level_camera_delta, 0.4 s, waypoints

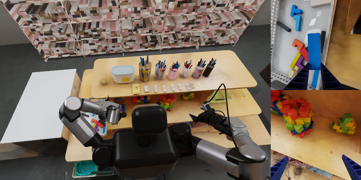R 420 948 462, -37 59 72, 89 0 46, 103. L -261 1036 458, -42 85 33, 90 35 25, 24. Camera 1151, -2 82 57, 100 2 0

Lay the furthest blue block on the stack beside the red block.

L557500515500505499476
